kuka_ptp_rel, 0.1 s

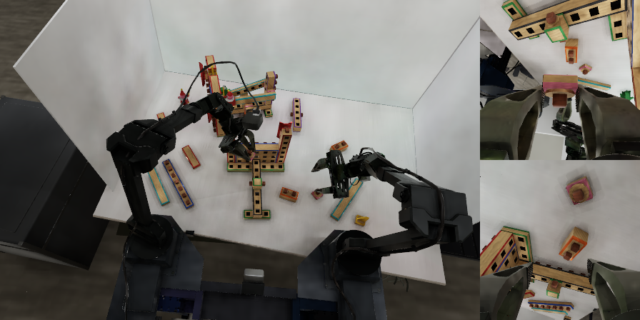R joints -6 -10 58 45 43 38, 243 -203 128, 15 46 -87, -96 -14 -24, 61. L joints -22 12 17 -41 73 103, 285 27 201, -33 -54 -77, 92 -36 -14, 31. Camera -197 31 996, 50 3 -87, 7 -100 1

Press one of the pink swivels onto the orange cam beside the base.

R: PTP_REL {A1 0.23, A2 0.22, A3 0.25, A4 0.63, A5 -0.42, A6 0.59}
R: GRIP(61.9)
L: PTP_REL {A1 -0.85, A2 0.42, A3 0.02, A4 -0.17, A5 -0.42, A6 -1.10}
L: GRIP(0.0)
